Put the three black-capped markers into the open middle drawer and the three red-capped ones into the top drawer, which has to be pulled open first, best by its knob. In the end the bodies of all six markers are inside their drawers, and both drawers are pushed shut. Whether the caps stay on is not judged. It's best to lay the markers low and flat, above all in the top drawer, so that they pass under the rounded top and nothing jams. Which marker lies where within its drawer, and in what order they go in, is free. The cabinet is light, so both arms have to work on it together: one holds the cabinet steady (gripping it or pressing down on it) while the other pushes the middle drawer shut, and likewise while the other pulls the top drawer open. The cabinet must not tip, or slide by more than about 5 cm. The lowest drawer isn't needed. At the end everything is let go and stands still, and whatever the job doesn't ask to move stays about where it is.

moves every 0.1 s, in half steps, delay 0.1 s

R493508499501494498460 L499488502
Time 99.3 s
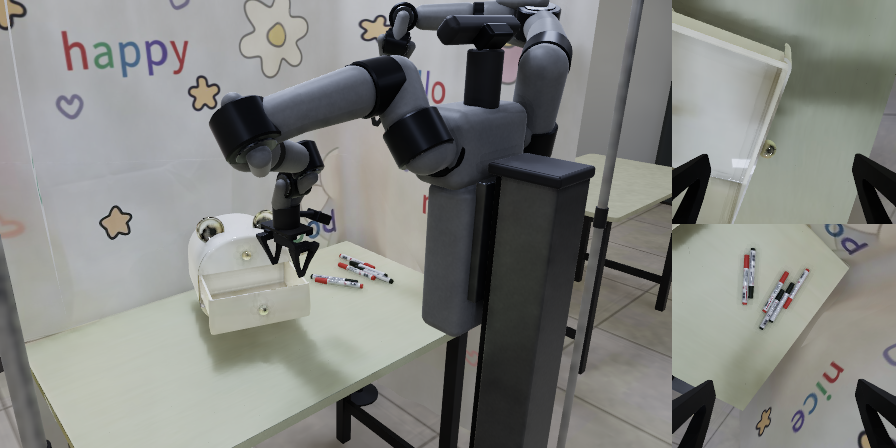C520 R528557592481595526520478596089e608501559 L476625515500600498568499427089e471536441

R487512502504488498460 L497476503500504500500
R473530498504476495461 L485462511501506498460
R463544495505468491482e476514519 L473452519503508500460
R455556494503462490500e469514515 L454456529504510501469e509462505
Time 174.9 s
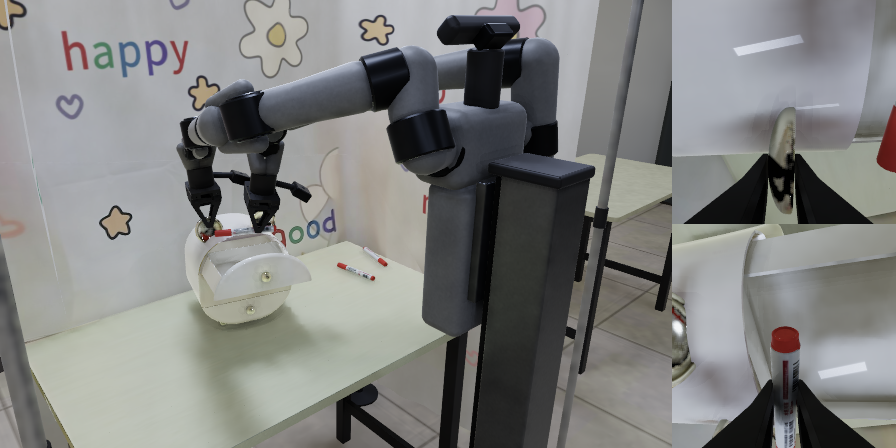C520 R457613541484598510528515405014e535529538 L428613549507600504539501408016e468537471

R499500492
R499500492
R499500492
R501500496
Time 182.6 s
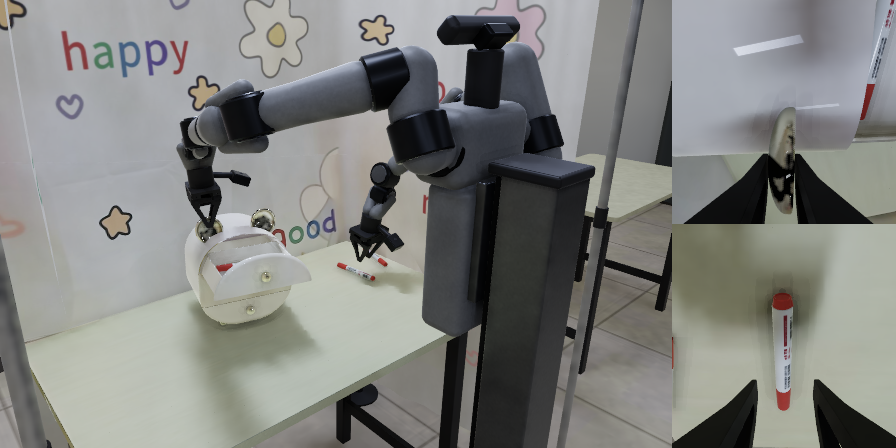C520 R521660609485598514431500428035e579549576 L428613549507600504539501408016e468537471

hold
hold
hold
hold
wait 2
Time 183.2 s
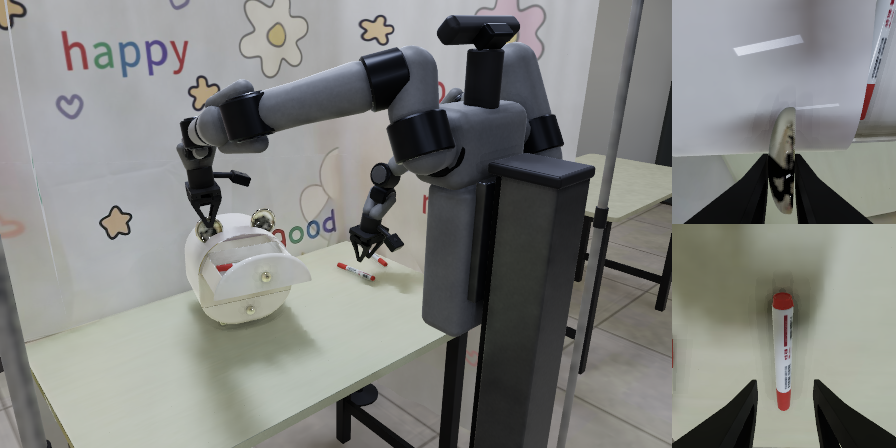C520 R521660609485598514431500428035e579549575 L428613549507600504539501408016e468537471

R497506503
R496512505
R496528505
R491536495
R491534489
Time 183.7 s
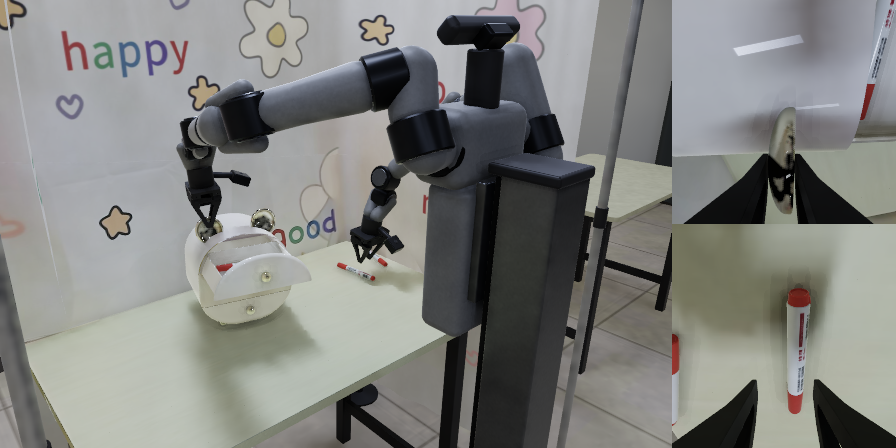C520 R522663612485598515430501428035e577552575 L428613549507600504539501408016e468537471

R492528491
R493522496
R494518495
R494516492
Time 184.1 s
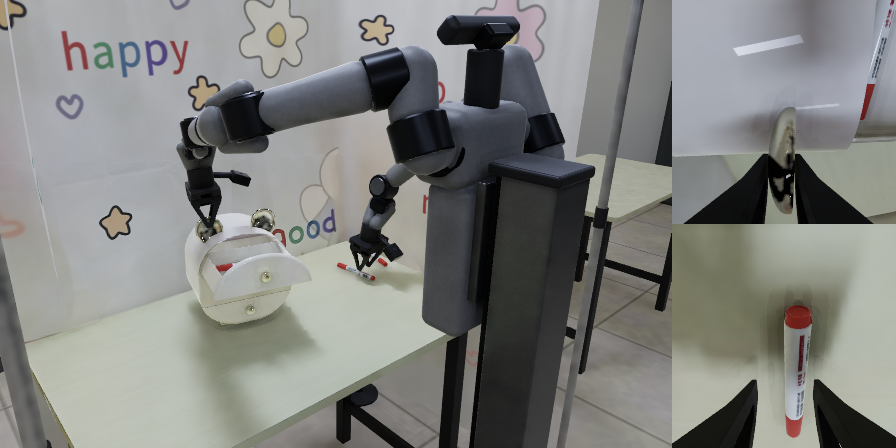C520 R522669612486598515430500428035e575556574 L428613549507600504539501408016e468537471

R492516494
R493510496
R494510495
R494510495
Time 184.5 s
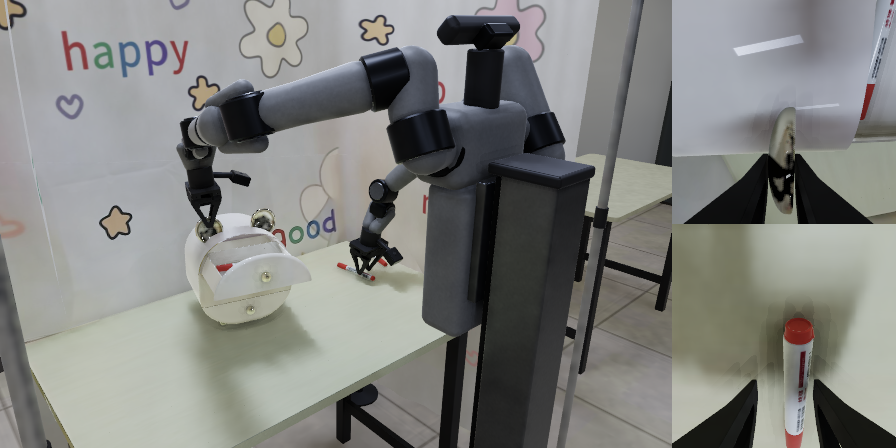C520 R522671612486598515430500428035e573559573 L428613549507600504539501408016e468537471

R494508495500500500473
R494504492500500500473
R494500495500500500487
R495500496500500500495
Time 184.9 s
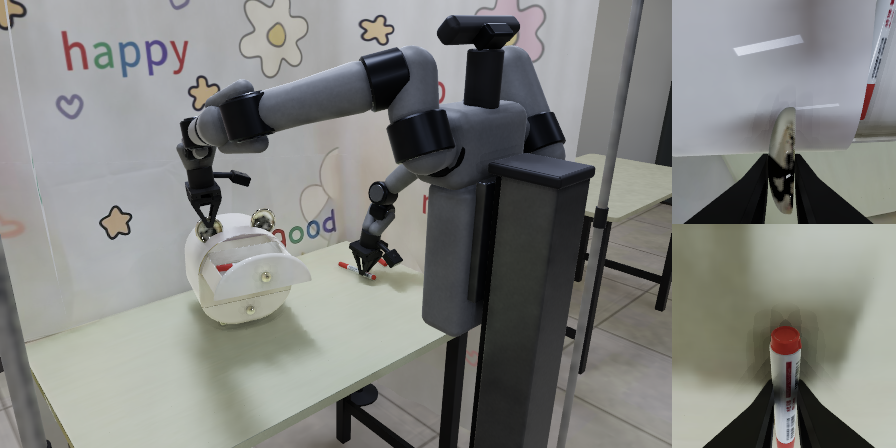C520 R521672612485598515430500428014e573560573 L428613549507600504539501408016e468537471

R495500496500500500495
R495500496500500500495
R497500497
R497500497
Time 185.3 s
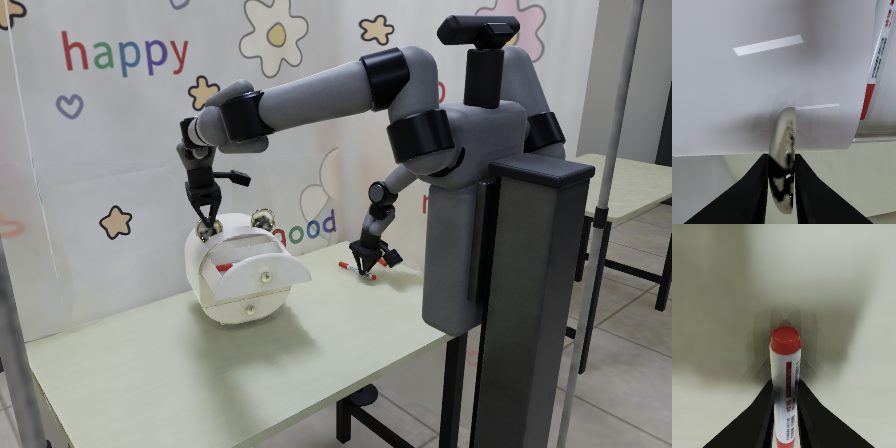C520 R521672612486598515430501428014e573560573 L428613549507600504539501408016e468537471

R497500497
R497500497
hold
hold
hold
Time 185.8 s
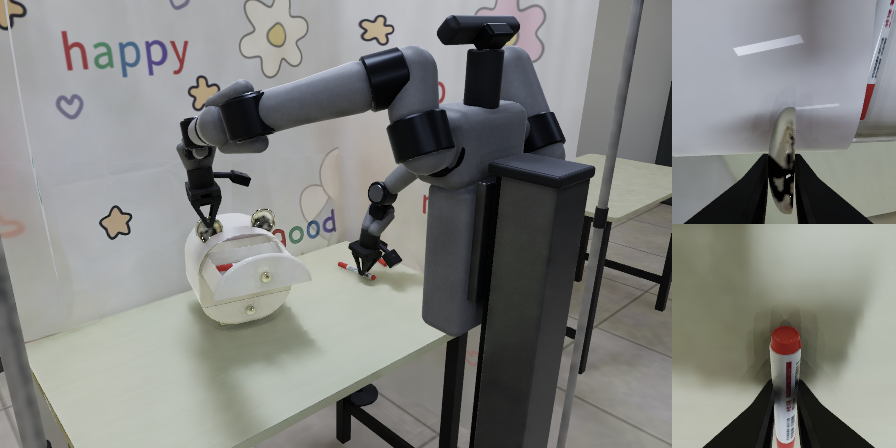C520 R521672612485598515430501428014e573559573 L428613549507600504539501408016e468537471

hold
R500488500
R500478500
R497458495500498500490
R506444500501496498490
R499442486501490498490
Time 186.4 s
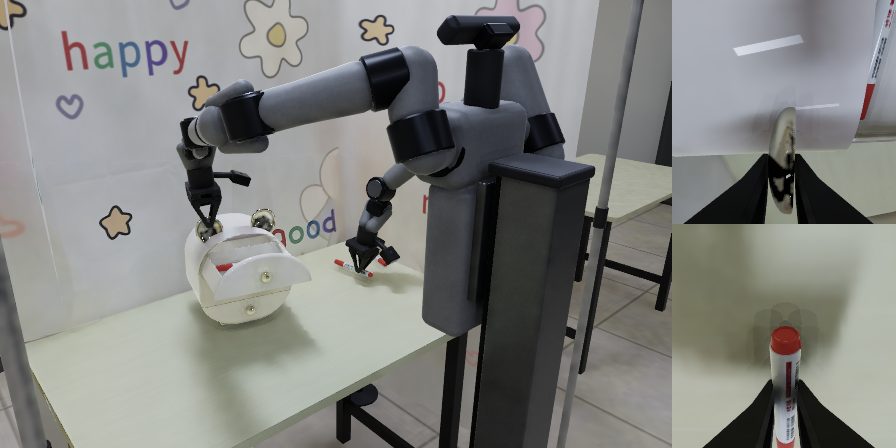C520 R518668608484598514432499427014e574556574 L428613549507600504539501408016e468537471

R493446471501486498490
R486452457500484497490
R485456456500484497490
R485454459500484500490
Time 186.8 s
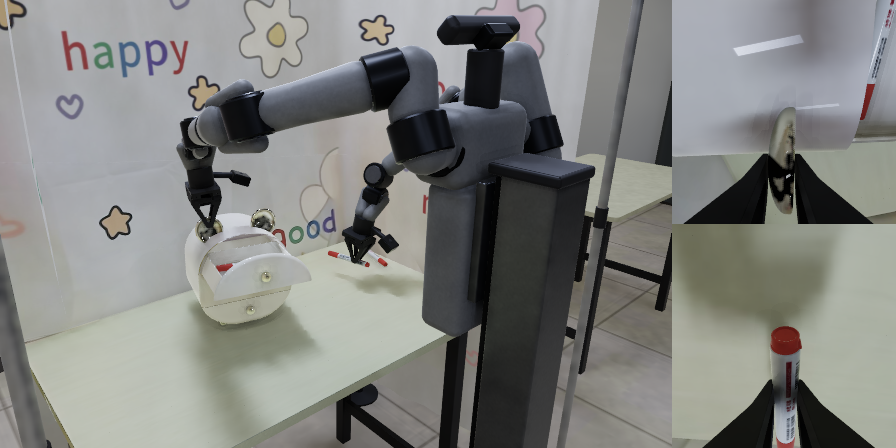C520 R515657601483598512440500420014e577547575 L428613549507600504539501408016e468537471

R486456457500484500490
R488456458501484498490
R485456456501484498490
R485456456501484498490e491456489
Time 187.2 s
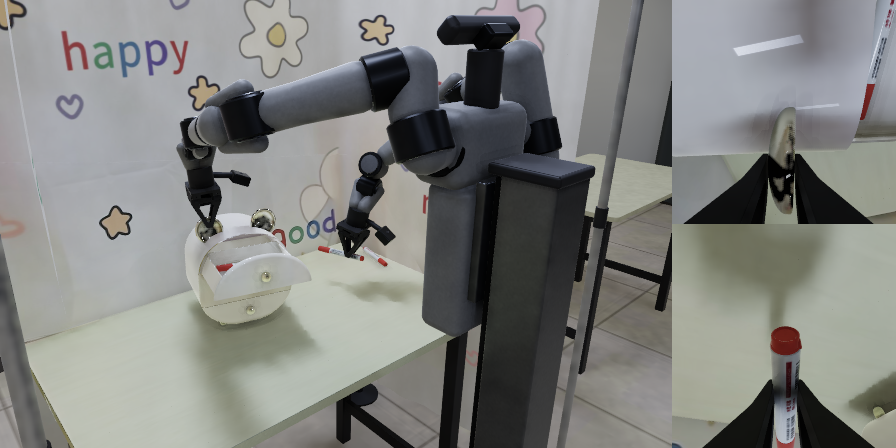C520 R510649590481598510451499413014e577540574 L428613549507600504539501408016e468537471

R485456456500484497490e488458487
R479454454501482498490
R470452446500480500490
R474454447500480500490
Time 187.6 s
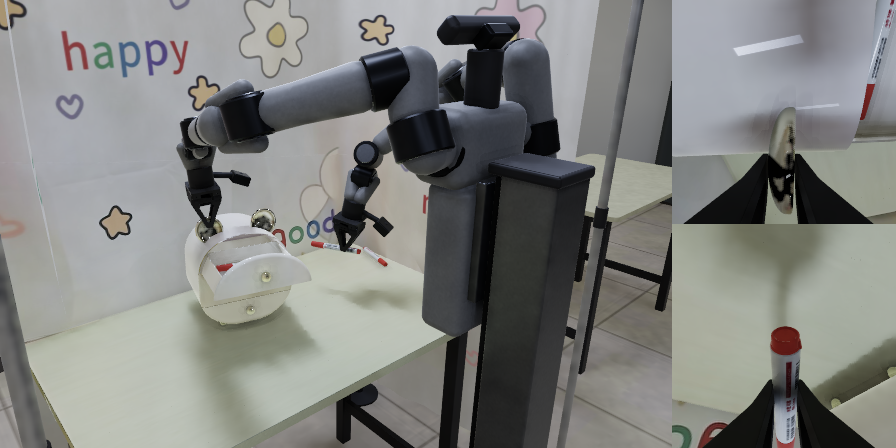C520 R507640581481598508462500407014e576532572 L428613549507600504539501408016e468537471

R476454451500482500490
R474452450500482500490
R472452450500482500490
R473454448500482500490
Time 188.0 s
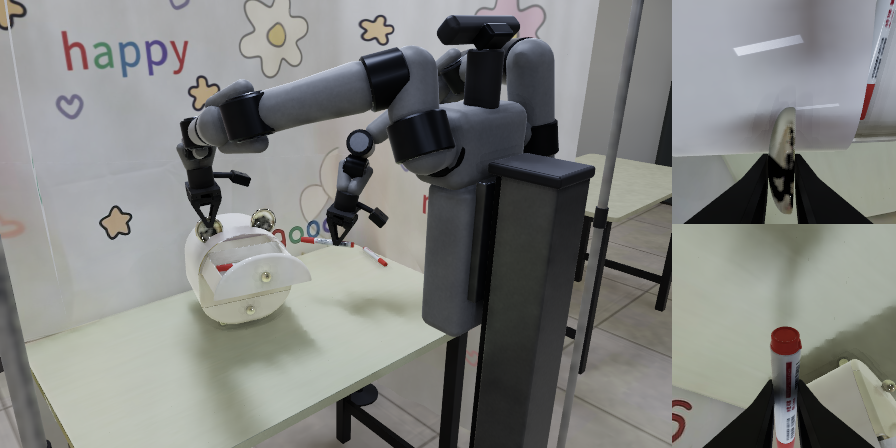C520 R502632570480598505475500403014e574527570 L428613549507600504539501408016e468537471

R474454450500482500490
R474454447500482500490
R474452447500482500490
R474454447500482500490e478466473
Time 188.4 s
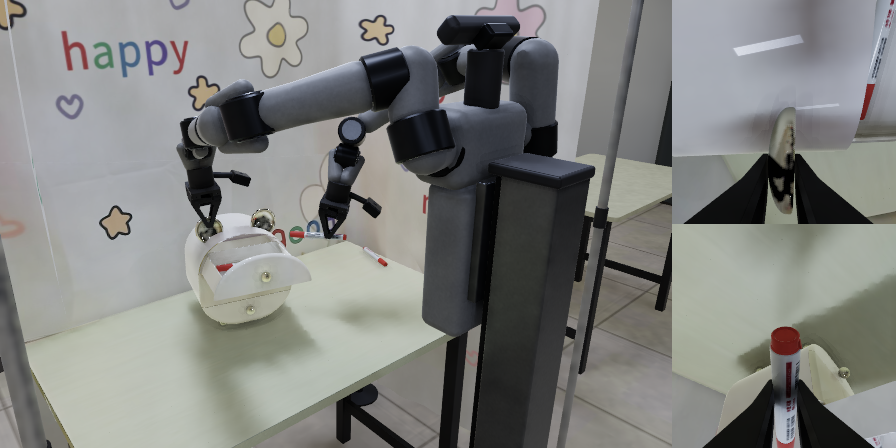C520 R496623560479598503487501401014e570522567 L428613549507600504539501408016e468537471

R473456448500482500490e475468471
R465468452498480499490
R461482454498480499490
R445494459499482502490
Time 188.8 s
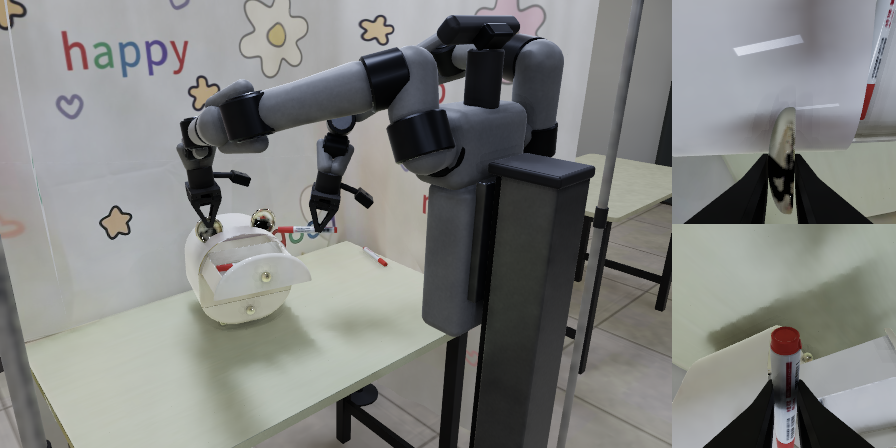C520 R490616549479598500500500400014e565517562 L428613549507600504539501408016e468537471

R442504464500482500490
R439508464498482499490
R437508460498480499490
R440508462498482499490
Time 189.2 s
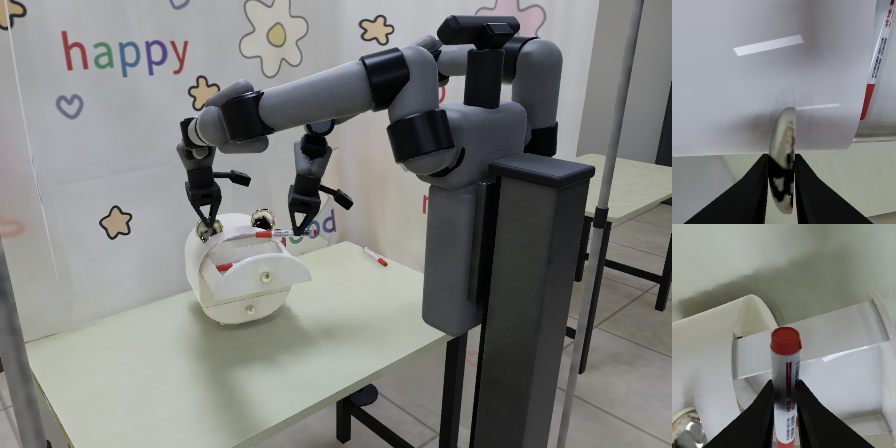C520 R478616542479598498513501401014e554521558 L428613549507600504539501408016e468537471

R450508466498484499490
R465506473498488499490
R470506480498492499490e469510471
R473504485498492499490e474508472
